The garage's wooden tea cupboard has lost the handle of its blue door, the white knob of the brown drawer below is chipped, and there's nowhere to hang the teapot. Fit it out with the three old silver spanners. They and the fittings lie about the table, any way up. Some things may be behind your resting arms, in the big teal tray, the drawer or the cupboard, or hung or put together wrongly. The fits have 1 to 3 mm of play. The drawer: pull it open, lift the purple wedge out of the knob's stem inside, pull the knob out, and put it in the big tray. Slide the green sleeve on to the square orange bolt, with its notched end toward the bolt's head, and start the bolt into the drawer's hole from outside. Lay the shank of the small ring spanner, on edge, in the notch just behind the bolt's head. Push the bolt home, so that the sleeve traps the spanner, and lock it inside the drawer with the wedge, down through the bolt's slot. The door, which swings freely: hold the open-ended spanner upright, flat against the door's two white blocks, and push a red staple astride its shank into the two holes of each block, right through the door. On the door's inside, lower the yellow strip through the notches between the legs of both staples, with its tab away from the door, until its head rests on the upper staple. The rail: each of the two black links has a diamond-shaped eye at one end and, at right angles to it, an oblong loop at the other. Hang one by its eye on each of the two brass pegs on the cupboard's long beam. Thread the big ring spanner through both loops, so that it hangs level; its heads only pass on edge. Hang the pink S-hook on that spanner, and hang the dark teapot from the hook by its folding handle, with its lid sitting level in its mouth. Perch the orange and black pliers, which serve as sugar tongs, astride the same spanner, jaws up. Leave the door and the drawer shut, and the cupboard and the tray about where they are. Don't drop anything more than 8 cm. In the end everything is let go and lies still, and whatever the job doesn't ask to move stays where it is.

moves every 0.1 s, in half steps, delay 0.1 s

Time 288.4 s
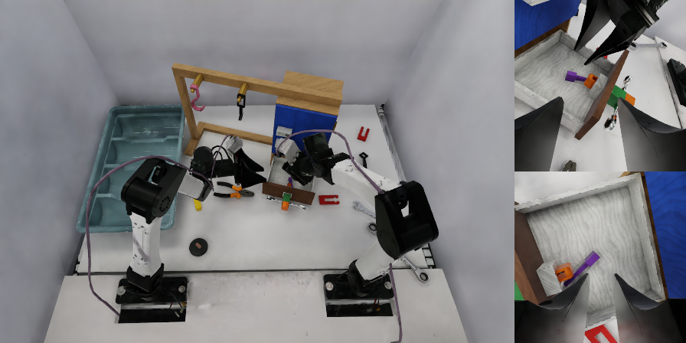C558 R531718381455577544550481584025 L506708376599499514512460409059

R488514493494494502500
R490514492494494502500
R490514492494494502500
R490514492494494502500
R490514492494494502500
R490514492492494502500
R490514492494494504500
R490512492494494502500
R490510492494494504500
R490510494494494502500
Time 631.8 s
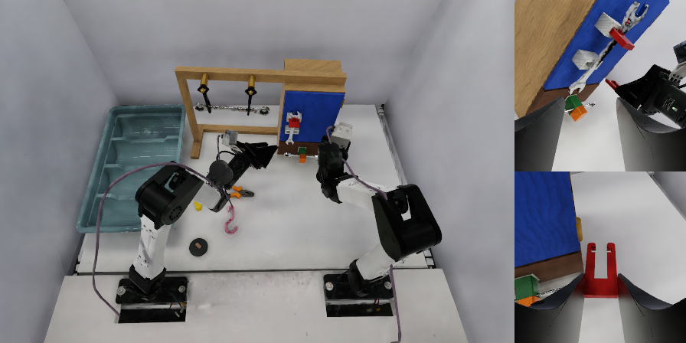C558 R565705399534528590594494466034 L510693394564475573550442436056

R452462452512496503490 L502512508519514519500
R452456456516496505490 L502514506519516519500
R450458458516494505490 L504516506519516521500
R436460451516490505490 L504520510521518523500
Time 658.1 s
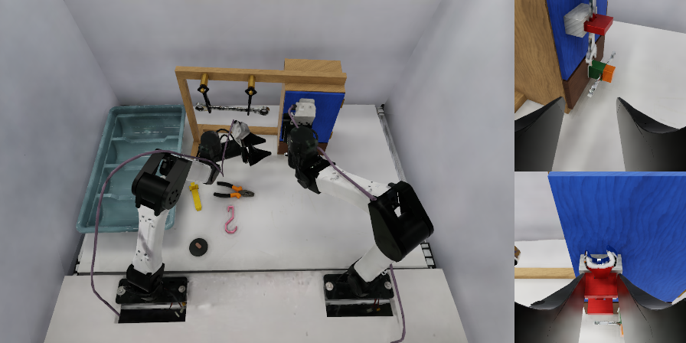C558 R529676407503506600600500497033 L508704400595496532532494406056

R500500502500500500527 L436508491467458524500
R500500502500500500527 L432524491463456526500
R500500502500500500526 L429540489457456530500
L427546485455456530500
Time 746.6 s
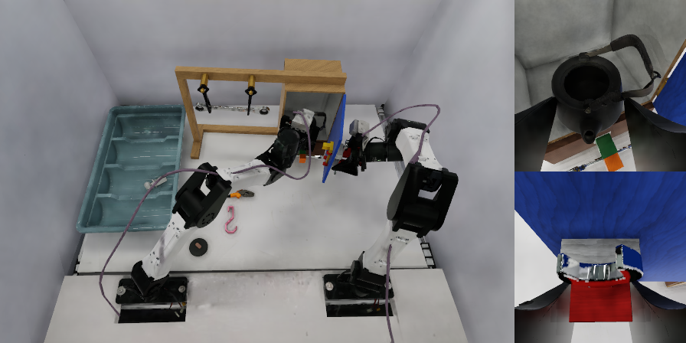C558 R559693378409537520521500598046 L540694416543505590590501457074

L494462504506498492500
L496492504
L498512502
L498518502
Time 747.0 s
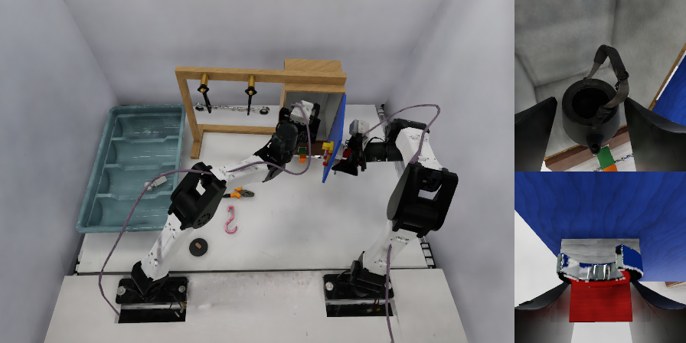C558 R559693378409537520521500598046 L539685416542500591591498458074

L498518502
L498520502
L498520502
L498520502
L498518502
L498518502
L498518502
L498518502
L498518502
L500514506
L502510508500496502500
L507506512
L507506514500494502500
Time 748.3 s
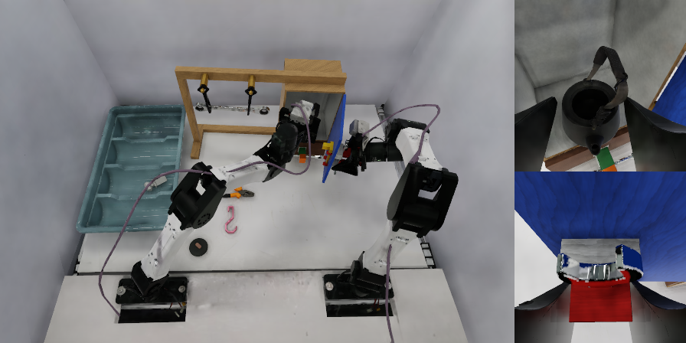C558 R559693378409537520521500598046 L539684416542499591591498458074

L507512512498490502460
L504532510492484506460
L504546508490482510471
L508556506489484513492
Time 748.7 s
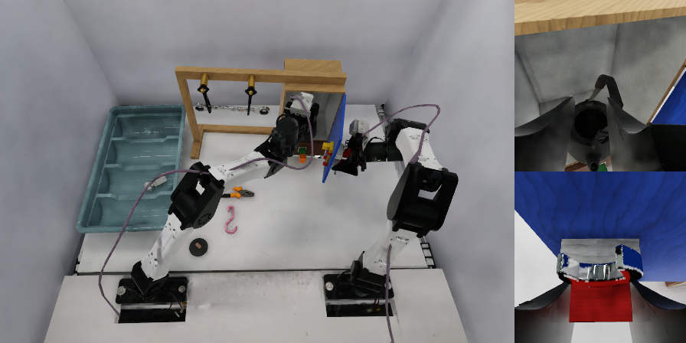C558 R559693378409537520521500598046 L539675418538492592592495461035

L508562508487488515494
L514564505487492515495
L518566503487496515500
L520564503487498515500
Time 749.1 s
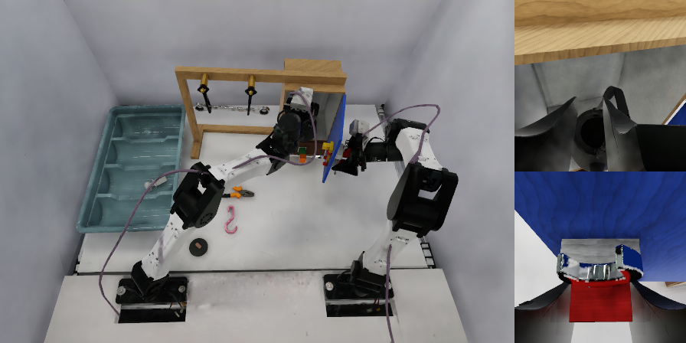C558 R559693378409537520521500598046 L538672420532492594594494467028

L522566505487500515500
L522564507487500515500
L520568505487500515500
L520570507487500515500
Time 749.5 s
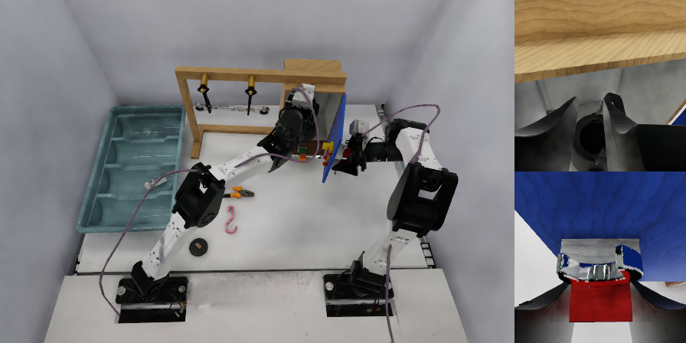C558 R559693378409537520521500598046 L539670422532492594594494468028

L522572509487500515500
L525572513487500515500
L523574511487500515500
L520576507487502515500
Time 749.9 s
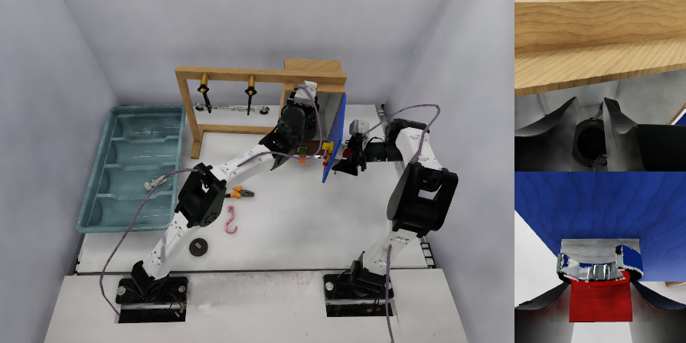C558 R559693378409537520521500598046 L540669423532492594594494468028

L516578503487502515500
L514576501489500515500
L512574501489500515500
L512574501489500515500
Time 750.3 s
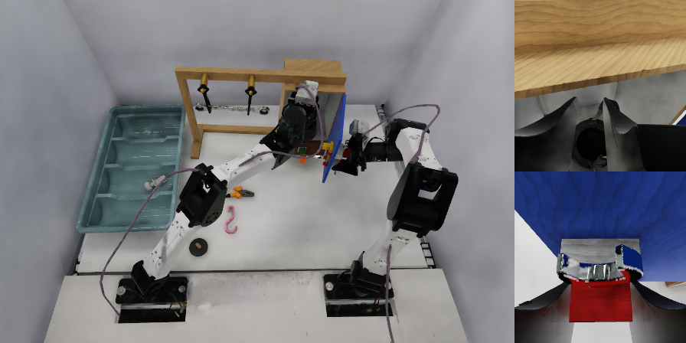C558 R559693378409537520521500598046 L540670423532493594594494468028

L514572501489500515500
L514574501489500515500
L512572501489500515500
L514572501489500513500
L514572501489500513500
L514572501489500513500
L514572501489500513500
L514572501489500513500
L514568501489502513500
L508550500492500510500
L504520498
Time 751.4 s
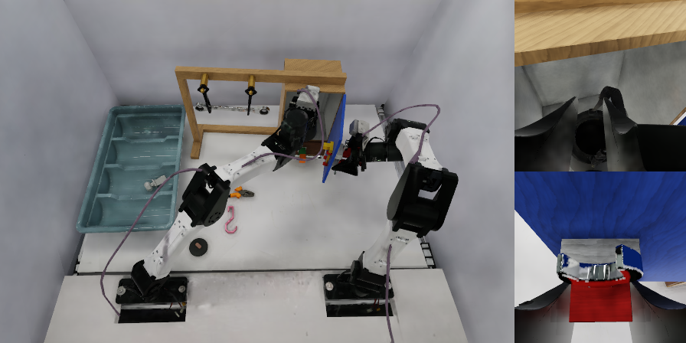C558 R559693378409537520521500598046 L541678424532498595595498468028

L502496496
L500492496
L500492498
L500492498
L500492498
L500492498
L500492498
L500492498
L500492498
L495496482
L488498465500502500500
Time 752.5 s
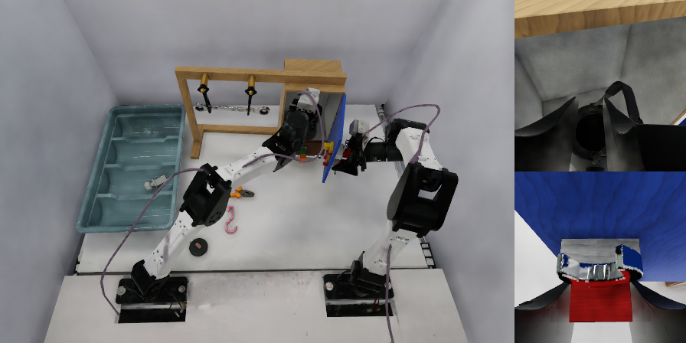C558 R559693378409537520521500598046 L541680424532500595595499468028

L484502449
L481484437500504498500
L485452435506504492505
L485440437509502488505
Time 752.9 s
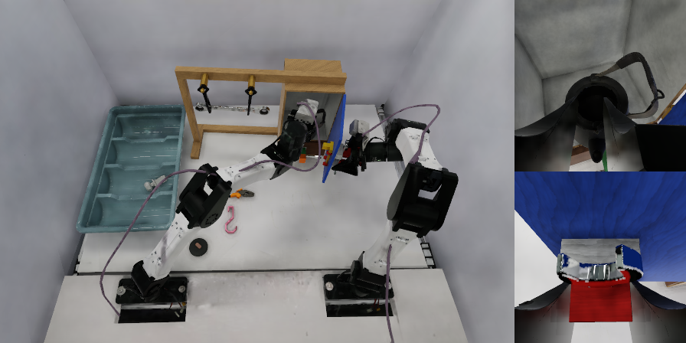C558 R559693378409537520521500598046 L539689418532507594595503467028

L502444448509500488540
L518458459507500488540
L519468473506500490533
L509472484504500492507
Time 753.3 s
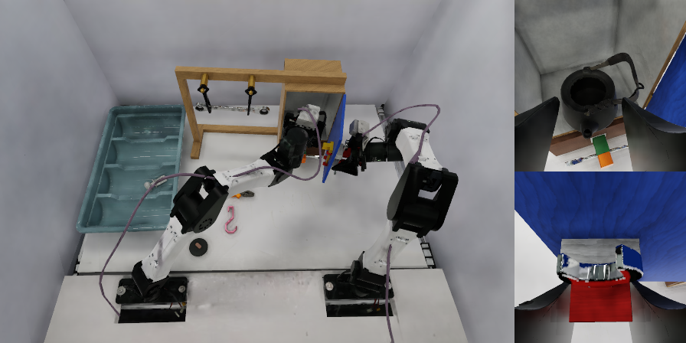C558 R559693378409537520521500598046 L541685411533504594594501466070

L508474508504498492506
L511476528504498492500
L516478539504498494500
L518500541
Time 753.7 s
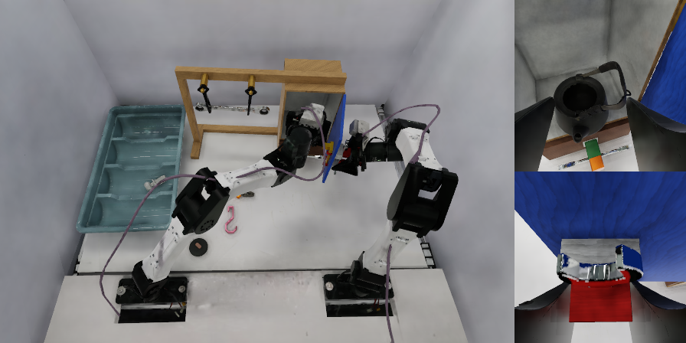C558 R559693378409537520521500598046 L544680411534500594594499466078

L505524532
L500532534494500506500
L497526532494500504500
L501514532
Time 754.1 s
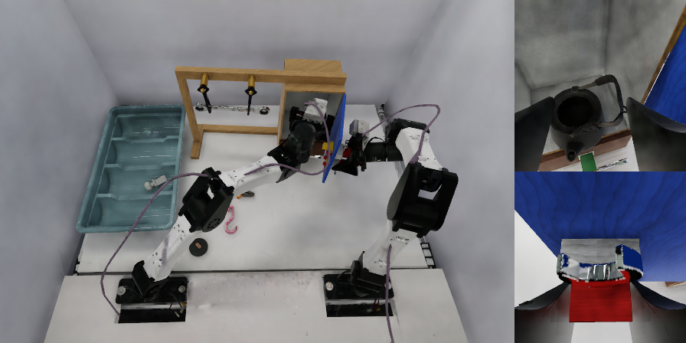C558 R559693378409537520521500598046 L546681415533499595595498467078

L501512524
L501514520
L503516522
L503514524
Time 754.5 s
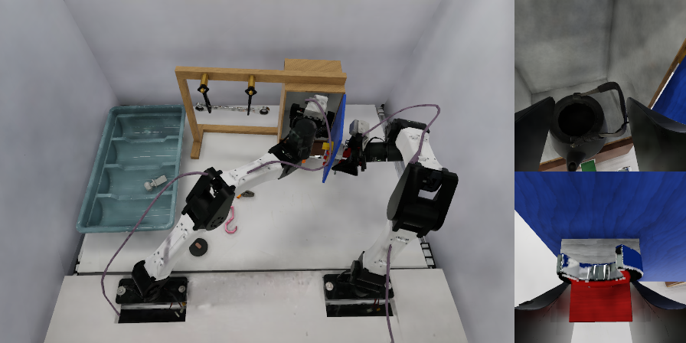C558 R559693378409537520521500598046 L546680418532499595595498468078

L503516528
L501518522496504504500
L503518516496504502500
L502518510496506502500
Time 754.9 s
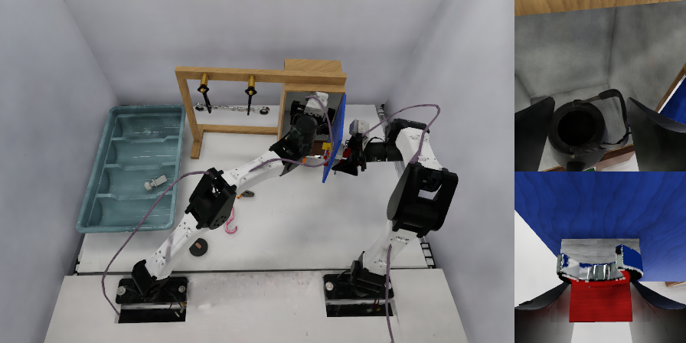C558 R559693378409537520521500598046 L547680421531499595595498469078

L502516506498506502500
L502514506
L500514506
L500514506
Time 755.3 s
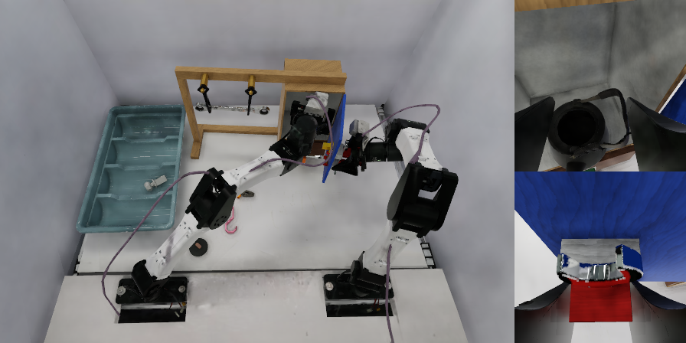C558 R559693378409537520521500598046 L547681421531500595595499469078

L500514506
L500514506
L500514508
L500514506
L498514506
L500514506
L500514506
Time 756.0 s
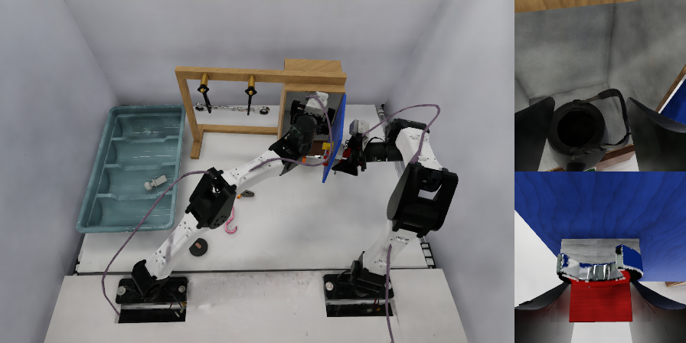C558 R559693378409537520521500598046 L547681421532500595595499468078

L500514506
L498512506
L498514506
L498514506
L498512506
L498514506
L498512506
L498514506
L498514506
L498514506
L498514506
L498514504
L489514486498502502505
L480516465498500500505
L472514447498500500507
L467470435504500494500
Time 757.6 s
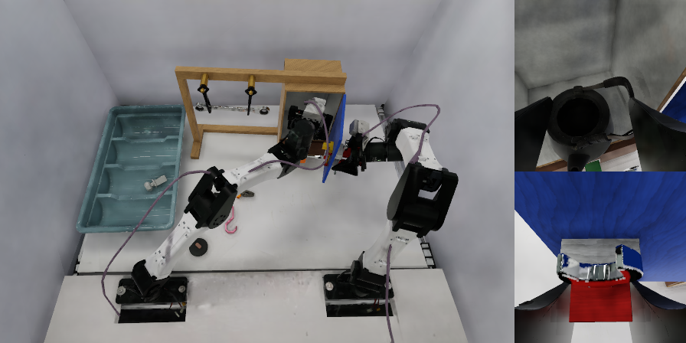C558 R559693378409537520521500598046 L545690420533504594594501467083

L465446442510498490506
L470464447510498490500
L480486461509498488505
L483502471508498490500
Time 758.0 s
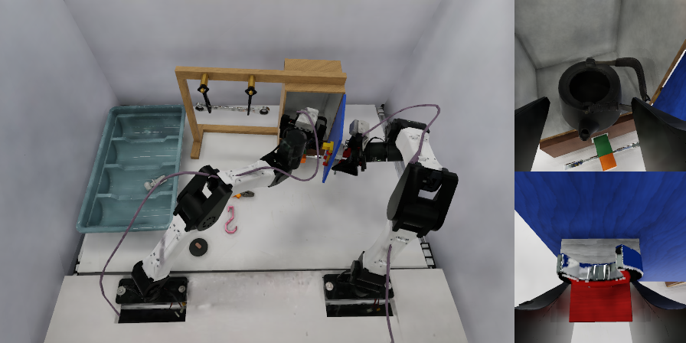C558 R559693378409537520521500598046 L540692413534505594594501466089

L489518480506498492500
L493514486508498492500
L500498490508498490500
L502506492506498492500
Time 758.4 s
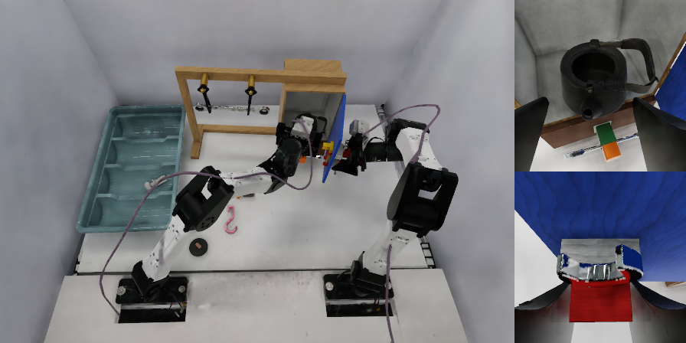C558 R559693378409537520521500598046 L538697411534503594594500466091

L502522494504498496500
L502534494
L500540494
L500536494
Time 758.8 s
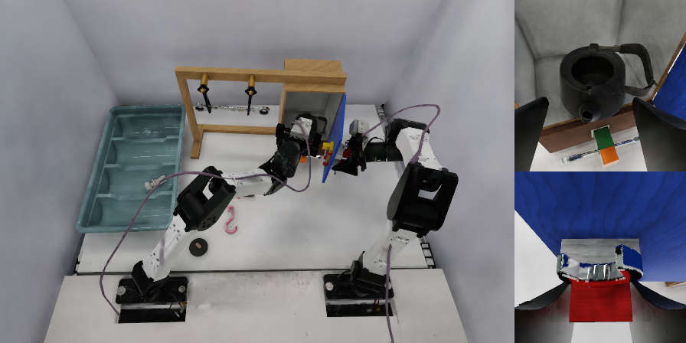C558 R559693378409537520521500598046 L538698412534500594594498466091

L500524498
L504516504
L504516508
L508512506
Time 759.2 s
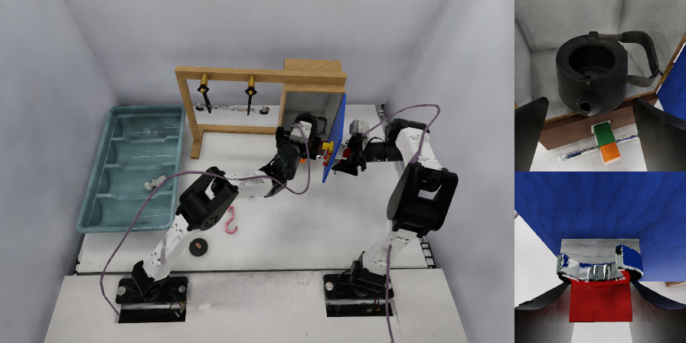C558 R559693378409537520521500598046 L538702412534501594594499466091

L506498504
L504484504504498496500
L504478504504498494500
L504478502504498496500
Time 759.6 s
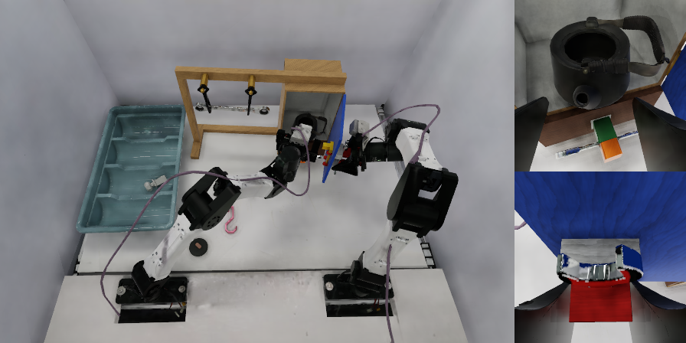C558 R559693378409537520521500598046 L539706412534503594594500466091

L504478502504498496500
L504480502504498496500
L502480502504498496500
L502480502504498496500
L502480502504498496500
L502480502504498496500
L502480502504498496500
L502482502504498496500
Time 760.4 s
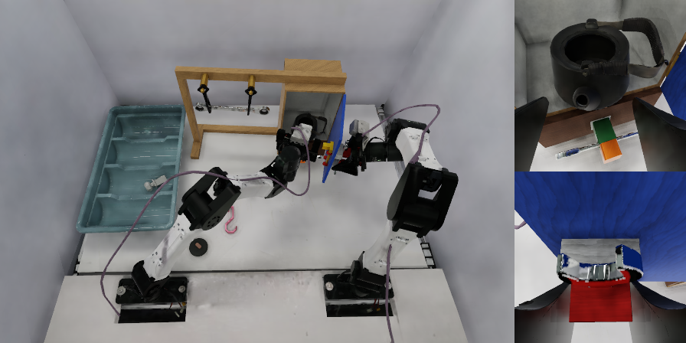C558 R559693378409537520521500598046 L539705412534502594594500466091

L504484502
L502488500
L502494500
hold
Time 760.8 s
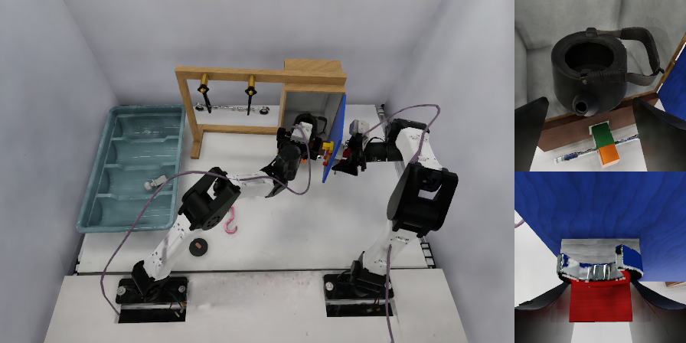C558 R559693378409537520521500598046 L539703413534501594594499466091

hold
L502498504
L504498510
L505500512
L503506516
L501514518498502502500
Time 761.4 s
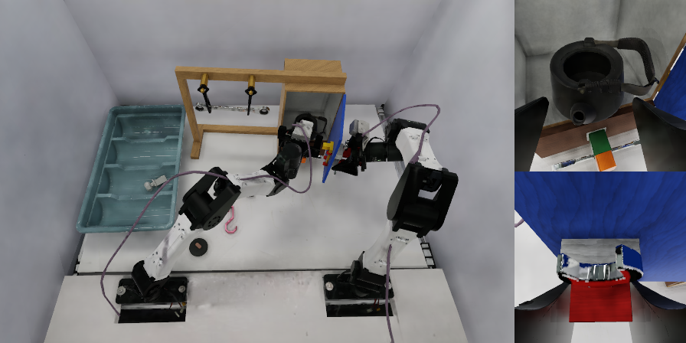C558 R559693378409537520521500598046 L540701414534498594594497466091

L499518518
L497516516496500504500
L497512516496502504500
L497504512496502504500
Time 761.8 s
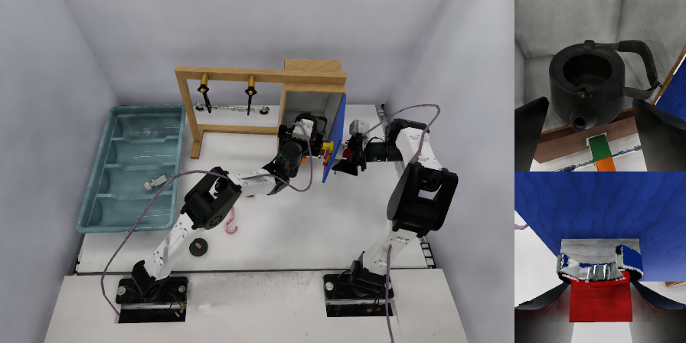C558 R559693378409537520521500598046 L541701415534498594594497466091

L496500510
L494498510
L494494508
L494490508
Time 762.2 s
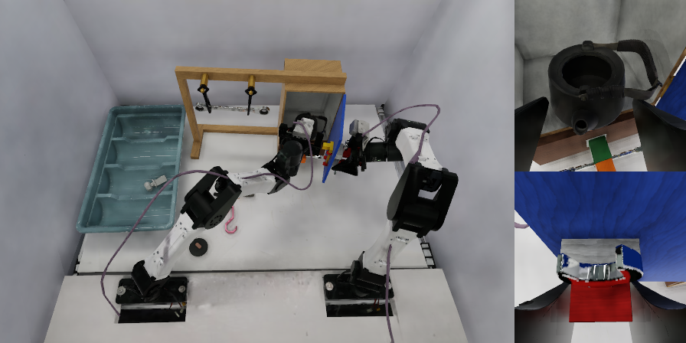C558 R559693378409537520521500598046 L541701416534499594594498466091

L492486508
L492482508
L492478508
L492474508
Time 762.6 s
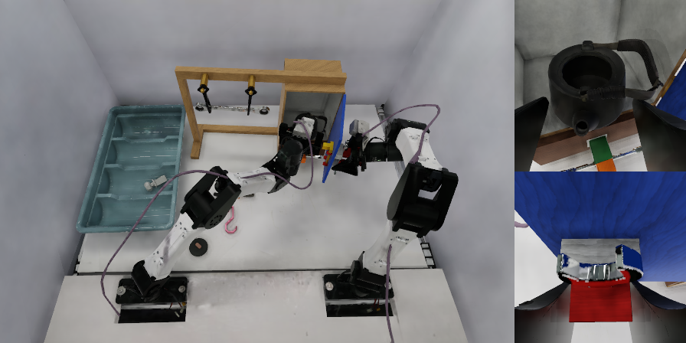C558 R559693378409537520521500598046 L541701416534500594594498466091

L492470506
L492466506
L492462506
L492458506
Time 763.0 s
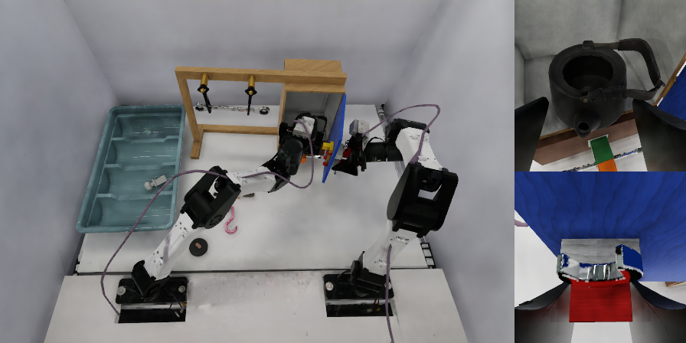C558 R559693378409537520521500598046 L541701416534501594594499466091

L492454504
L492454504
L492454504
L492454504
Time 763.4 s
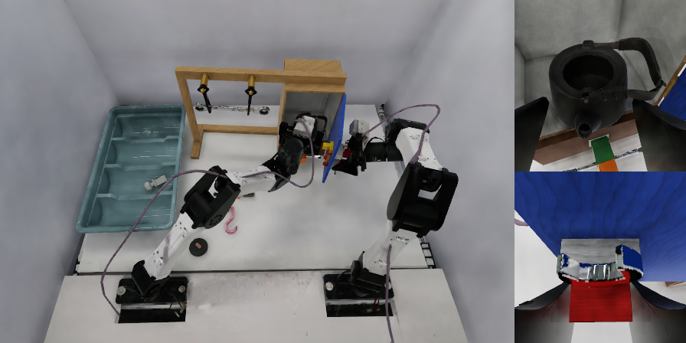C558 R559693378409537520521500598046 L541701417534502594594499466091

L492454504
L492454504
L494454502
L494456502504500496500
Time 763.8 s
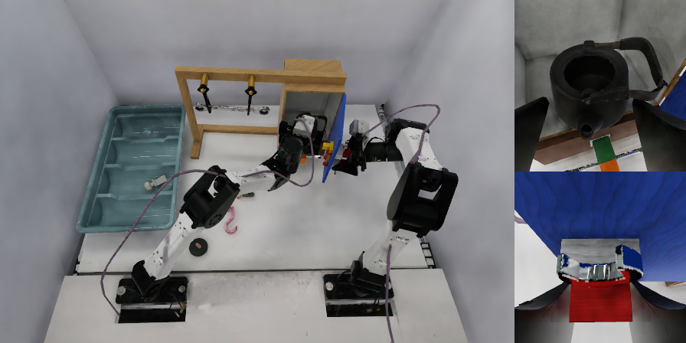C558 R559693378409537520521500598046 L540701417535503594594500465091

L498464500504500496500
L498478500
L500488500
L500490500
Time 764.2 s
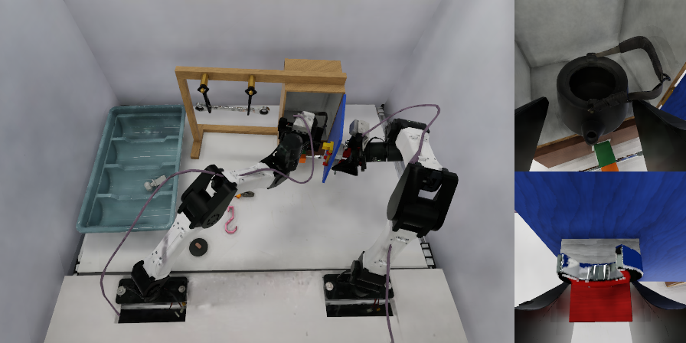C558 R559693378409537520521500598046 L540697417535501594594499465091

L500490500
L500490500
L500490500
L500490500
L500490500
L500490500
L500490500
L500492500
L500494500
hold
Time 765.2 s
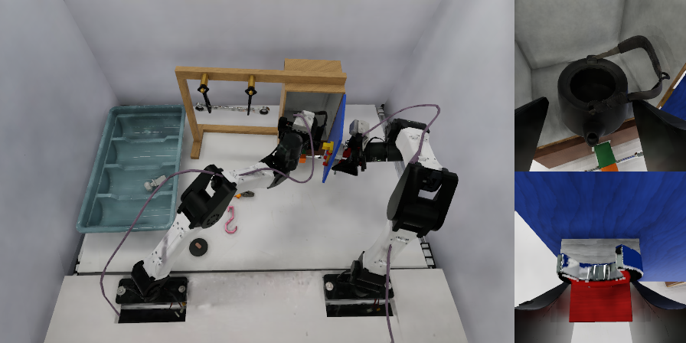C558 R559693378409537520521500598046 L540696417535501594594499465091

hold
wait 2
L500496500500500498496
L502492502
L502488504500500498495
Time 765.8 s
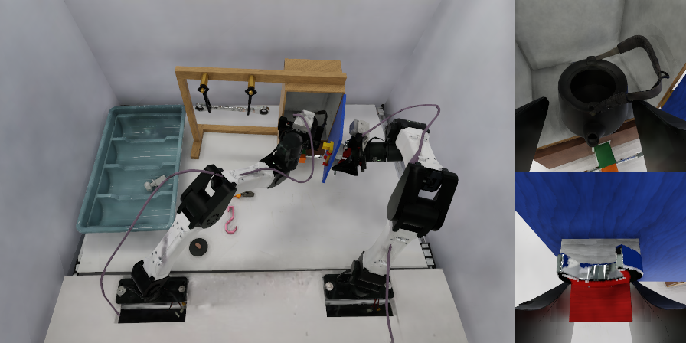C558 R559693378409537520521500598046 L540696417535501594594499465090

L500486504
L500488504500500498495
L498494502
L500496502498500500493
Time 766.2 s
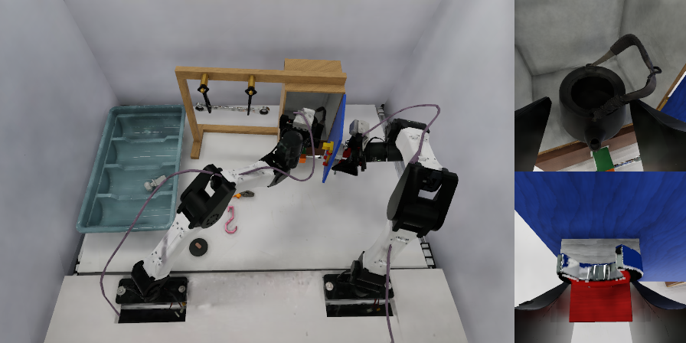C558 R559693378409537520521500598046 L541693418535499594594498465084

L498496504
L500494504496500502493
L498496504496500502495
L498498504496500502491
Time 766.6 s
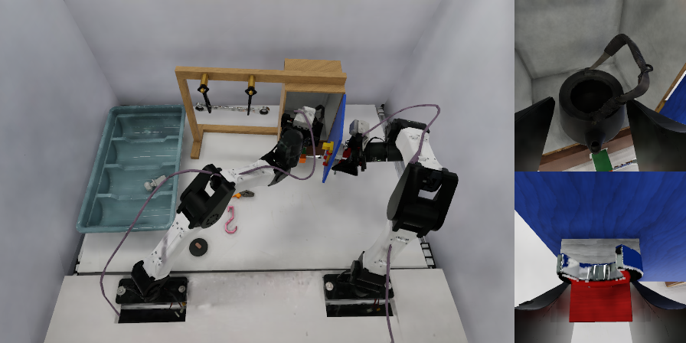C558 R559693378409537520521500598046 L541691418535499593593498465077

L496500504496500502493
L496500506498500502490
L496502506496500502493
L496502506496500502489
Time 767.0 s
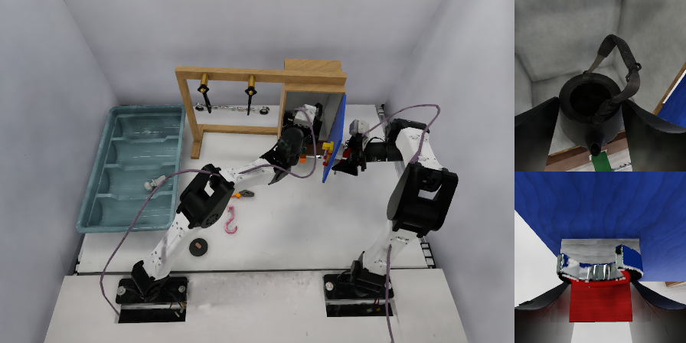C558 R559693378409537520521500598046 L541690418536499593593498464066

L496504508496498502493
L496506508496498502489
L494508508496498502493
L496512506496498502489
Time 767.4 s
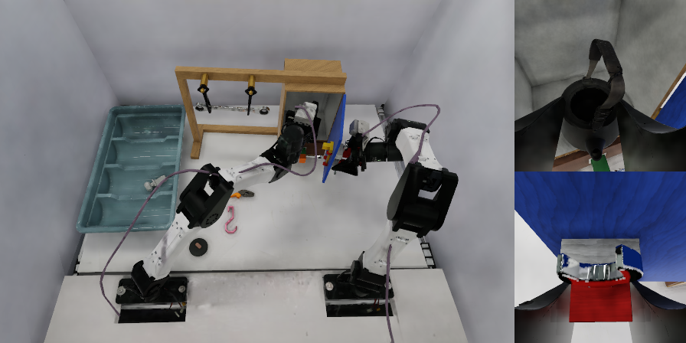C558 R559693378409537520521500598046 L542688419537498593593497463054

L496516506496500504493
L498518504494500504489
L500518504494500504493
L500520504494500504488
